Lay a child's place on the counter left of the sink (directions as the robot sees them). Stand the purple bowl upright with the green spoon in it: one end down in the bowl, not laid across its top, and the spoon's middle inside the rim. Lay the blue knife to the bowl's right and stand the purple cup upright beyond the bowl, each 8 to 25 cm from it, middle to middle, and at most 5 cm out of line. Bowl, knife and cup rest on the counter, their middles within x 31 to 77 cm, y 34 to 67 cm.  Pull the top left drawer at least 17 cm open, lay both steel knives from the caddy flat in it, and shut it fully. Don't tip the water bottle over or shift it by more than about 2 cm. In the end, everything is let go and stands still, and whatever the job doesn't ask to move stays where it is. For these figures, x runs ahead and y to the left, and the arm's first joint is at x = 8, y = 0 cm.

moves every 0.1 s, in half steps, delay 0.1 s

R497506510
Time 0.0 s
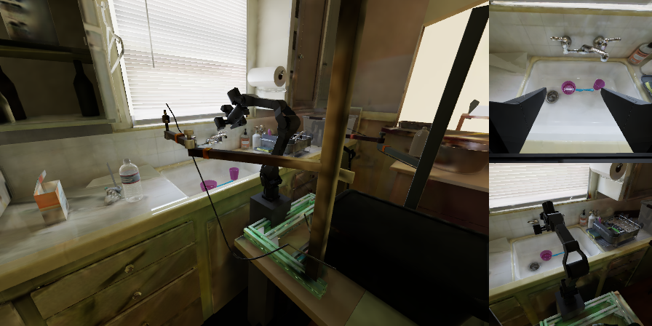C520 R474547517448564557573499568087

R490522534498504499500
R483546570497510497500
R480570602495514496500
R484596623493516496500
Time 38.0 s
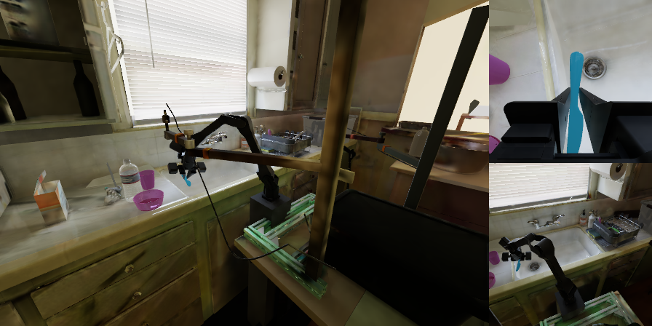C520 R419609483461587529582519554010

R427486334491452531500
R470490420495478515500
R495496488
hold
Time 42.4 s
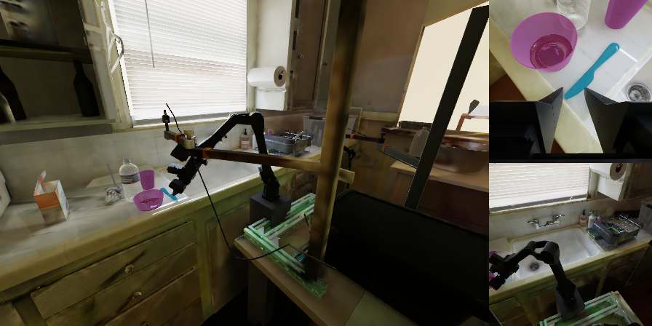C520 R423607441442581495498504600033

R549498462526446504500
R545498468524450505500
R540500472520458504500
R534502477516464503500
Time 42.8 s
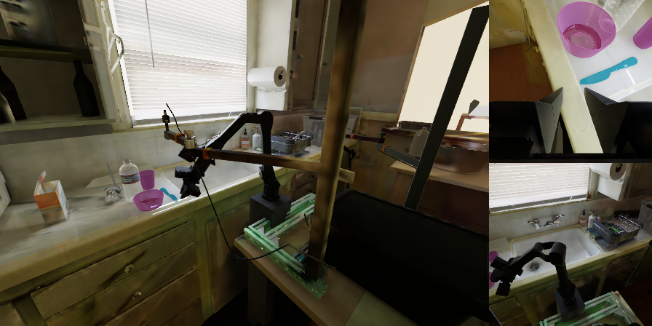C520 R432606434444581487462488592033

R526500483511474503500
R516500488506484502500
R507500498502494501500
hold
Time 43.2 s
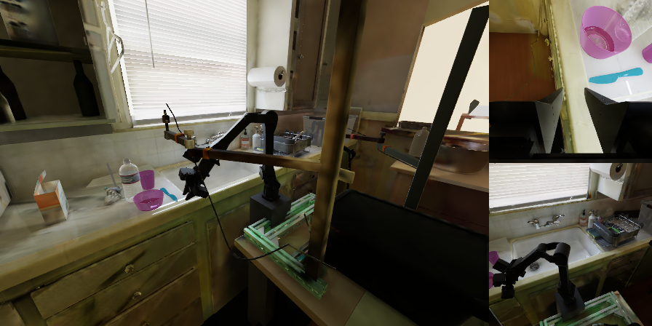C520 R436606432445582483448482584033

hold
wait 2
R495500494502496501500
R479500479507486506500
R460500459516470511500
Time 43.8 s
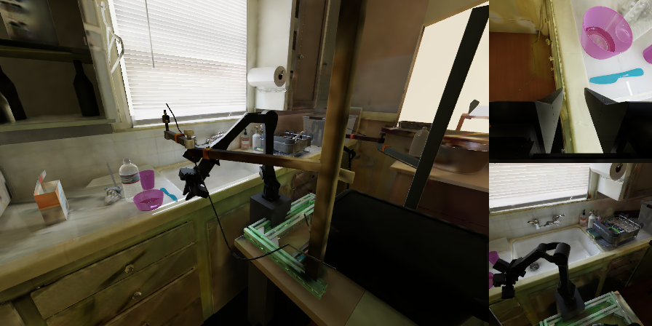C520 R436606431445581482446481582033

R444502437520458516500
R432506419525448522500
R429512403528442525500
R430516391531438528500
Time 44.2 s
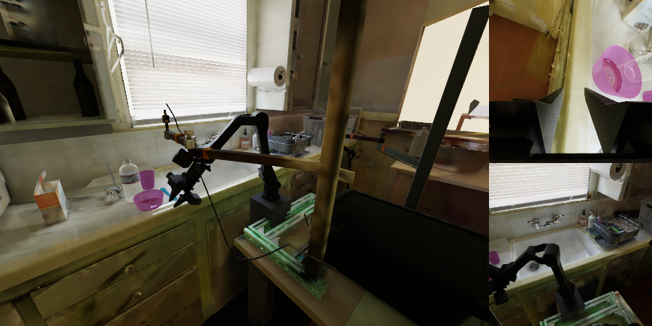C520 R424607418442577476427464558033

R438522385531438530500
R447526386529442530500
R459528392527448529500
R470524405524456526500
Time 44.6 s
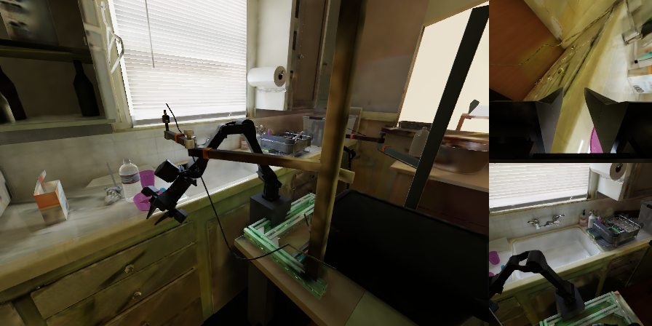C520 R412613395440572465421441515033

R480520427517468520500
R490514455511480512500
R497506482505492506500
hold
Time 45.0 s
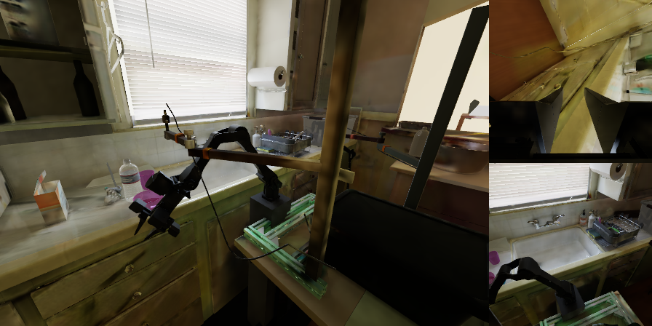C520 R409616383440569460427432492033

hold
hold
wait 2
R493514502506500502500
R476542503522498509500
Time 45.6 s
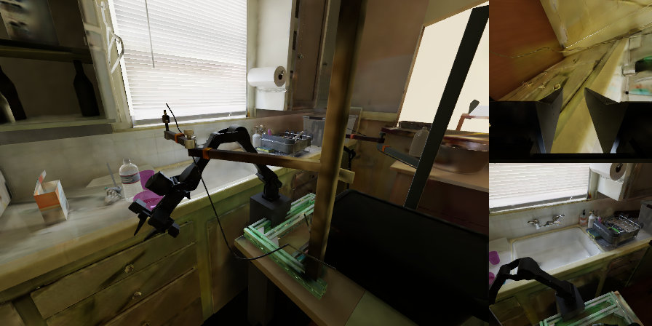C520 R409617382440569460428432492033

R459580504543494517500
R453604509558490522500
R459612513561490518500
R469598512554492514500
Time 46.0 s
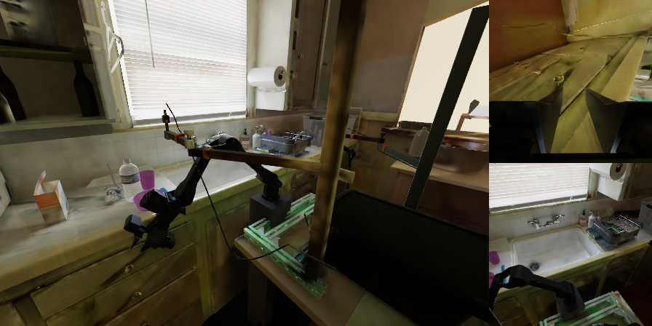C520 R402633385434572478436431467033

R483564507537494509500
R493526504515498505500
R496504499
hold
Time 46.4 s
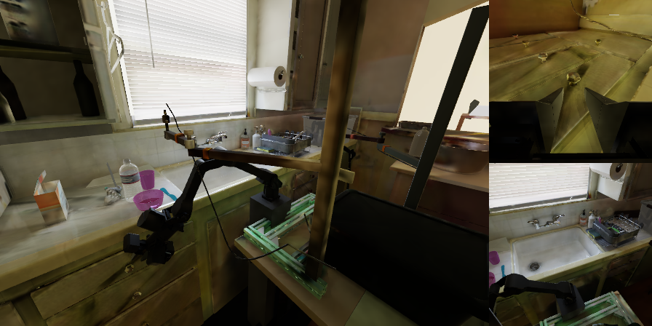C520 R399645386431572491441437449033

hold
hold
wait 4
R495506496500500500517
R488512492500500500517
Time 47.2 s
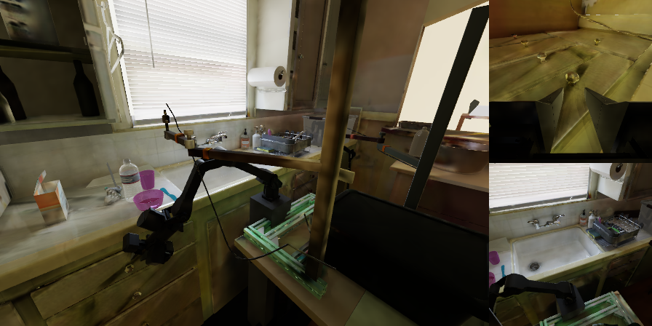C520 R399645386431571490441436450038

R486516492500500500508
R488516492
R490514493
R492508498
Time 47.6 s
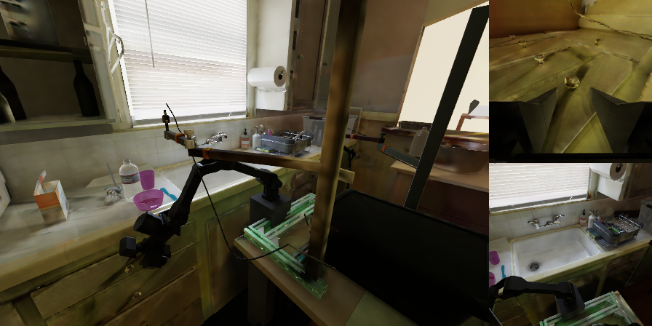C520 R396647385430571490442436450050

R492508498
R492510498
R490510497
R492510500
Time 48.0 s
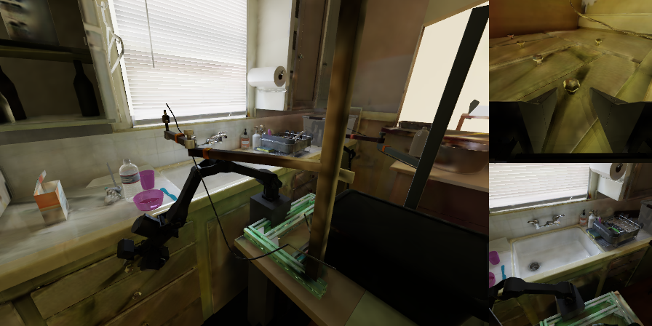C520 R394649384430571490441436450050

R494508500
R494508500
R492506498
R494508498
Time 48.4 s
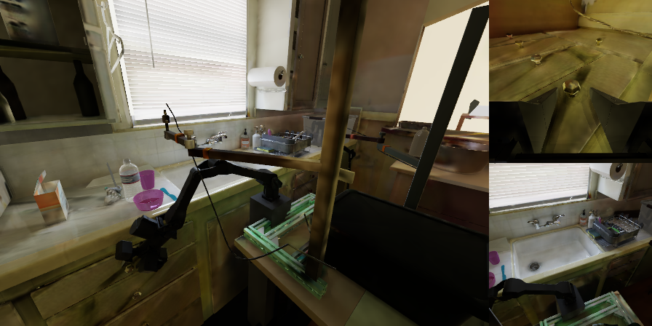C520 R393651384430571490441436450050

R494508500
R494506498
R494506498
R492506498
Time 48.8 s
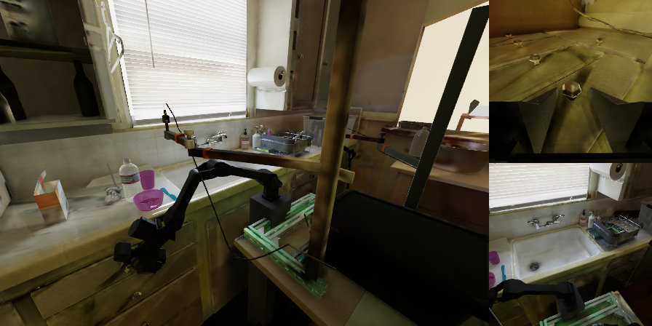C520 R392652384431571490441436450050

R494508500
R494508500
R494504498
R498504499500500500462
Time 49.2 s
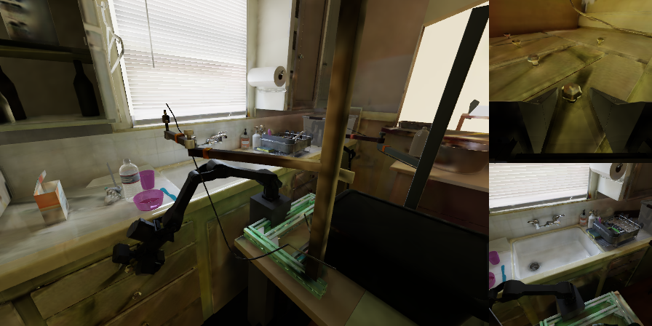C520 R390653383431571490441436450050

R502502501500500500462
R502504501501500498477
R497494497499498502488
R496494499499500502489
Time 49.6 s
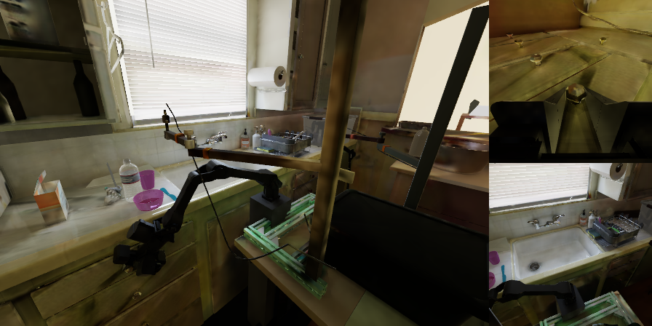C520 R391655384431572491440437450024

R498496499499500502489
R498496499
R498496499
hold
R498496499
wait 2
R507498490
R514500481
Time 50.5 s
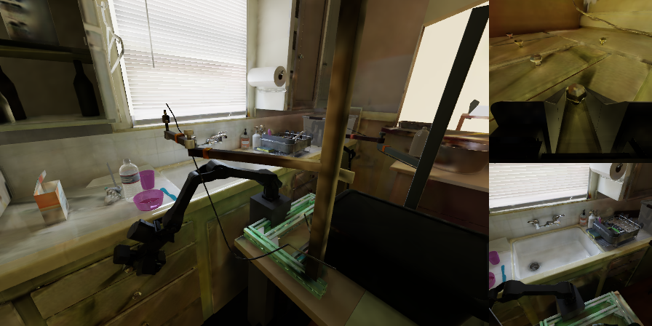C520 R391655384431572491441437450024

R520500475
R523500471
R524500470
R523500473
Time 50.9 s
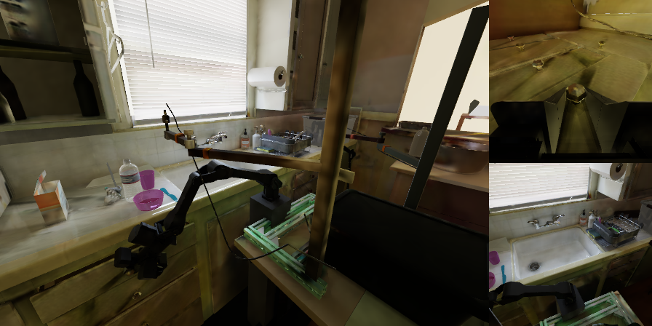C520 R394655380431572492441437450024

R523500473
R521502477
R520500475
R521500473
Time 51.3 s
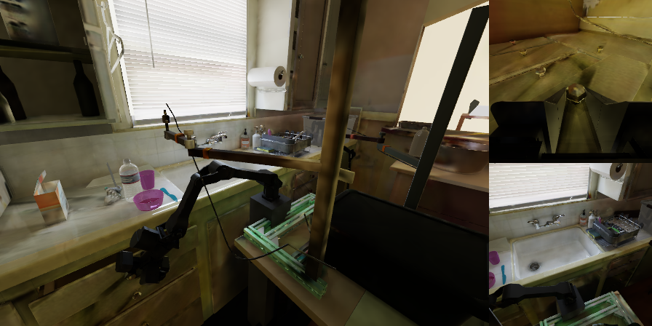C520 R397655376431572492441437450024

R523502473
R523500471
R525500472
R525502472
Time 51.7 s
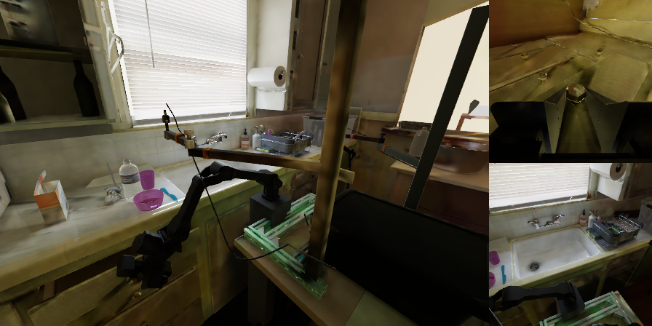C520 R401655372430571492441437450024

R523502471
R520500475499498498490
R520498477
R523500473
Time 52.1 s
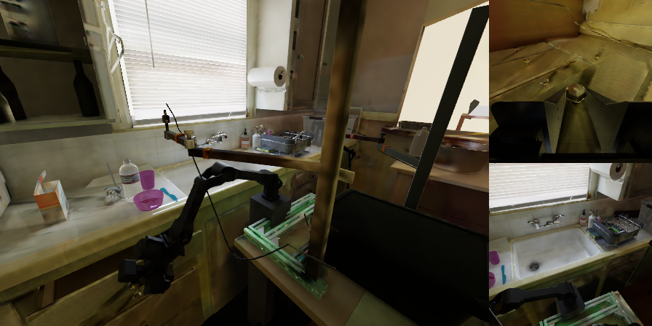C520 R404655368431572492441437450024

R523500471499498498490
R522498469
R521498471496496499490
R523500473
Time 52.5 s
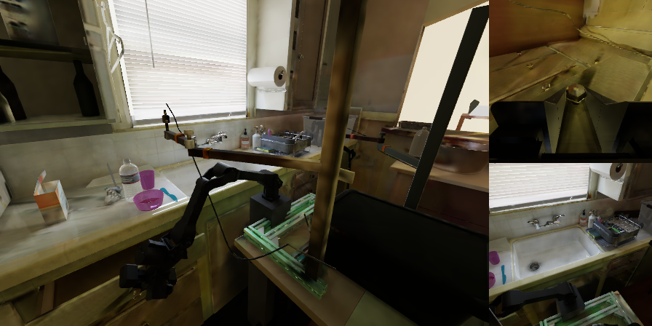C520 R408655363432572491441437449024

R523500473
R522500475499498498490
R520500475
R520498475497496497490
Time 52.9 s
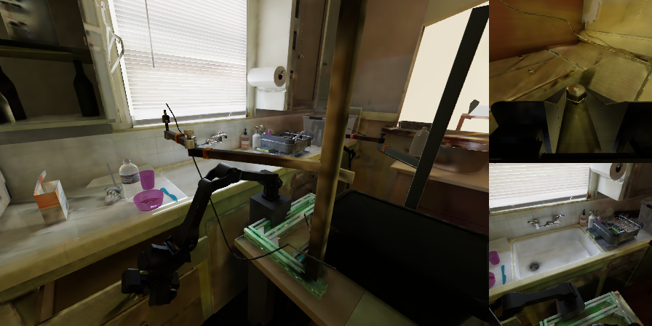C520 R412655359432572489441437449024

R521500473
R523500473
R521496471496498499490
R523500471
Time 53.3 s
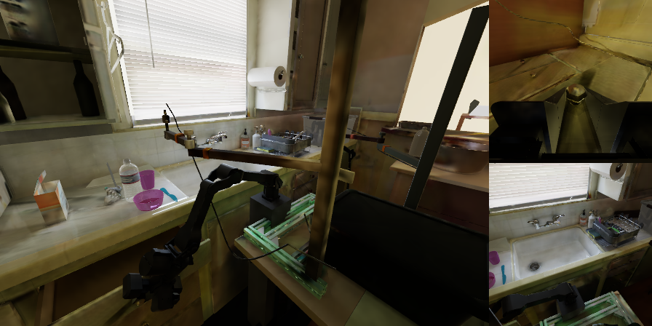C520 R416655354433573487441437449024

R523500473497496497490
R520498477
R519500479
R517498478498498499490
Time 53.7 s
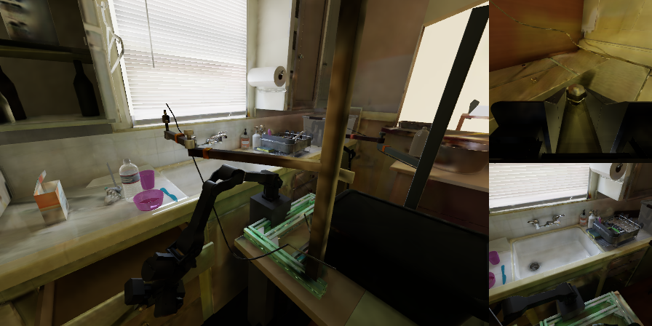C520 R419655350434574485441437449024

R515498479
R514498481499498498490
R513498483
R512496483496498499490
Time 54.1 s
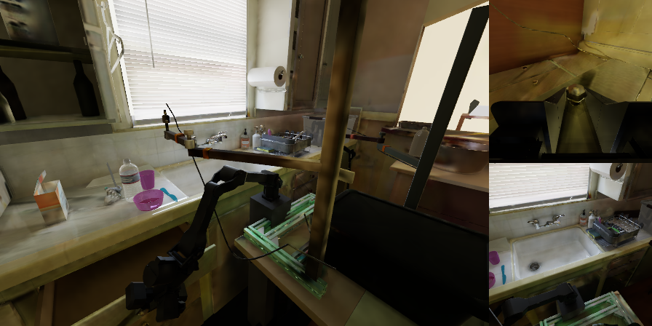C520 R422655347435574484441437449024

R511498484
R510498486
R510498486
R510498488498498499490
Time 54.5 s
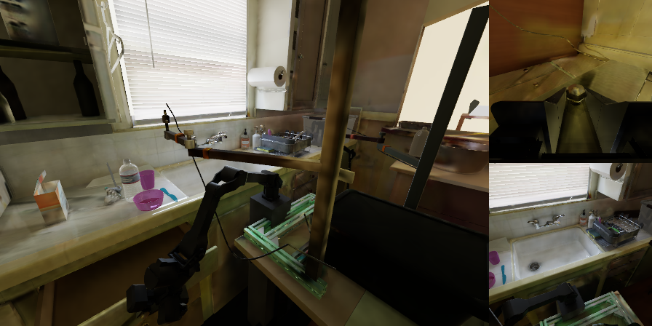C520 R423655345436574483441437449024

R507498490
R507498490
R508498488
R510498488
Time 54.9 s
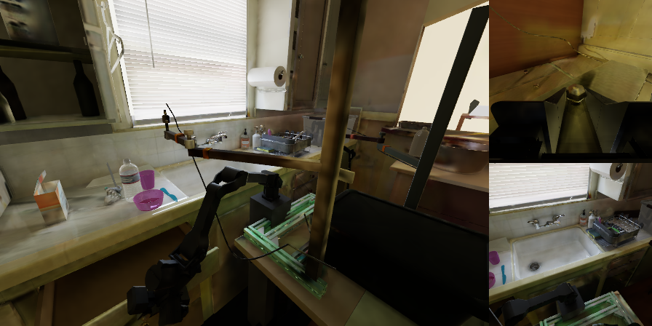C520 R425655344436574482442437449024

R508496488498498499490
R508498488
R507498490
R508496488
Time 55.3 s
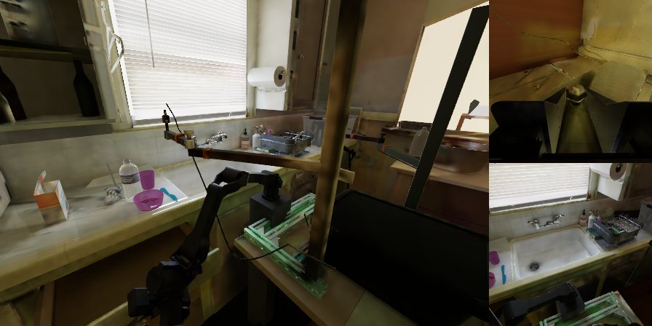C520 R426655342436575481442437449024

R510498488499498498490
R507498492499498498523
R502496494498500499523
R503498497498500499517
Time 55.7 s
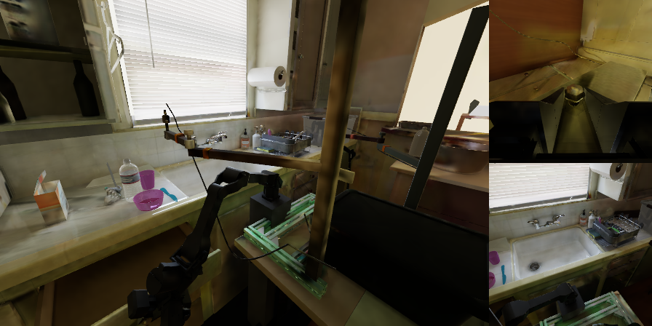C520 R426654340436574479442436449039

R503506503
R505510506
R503506503
R502504501
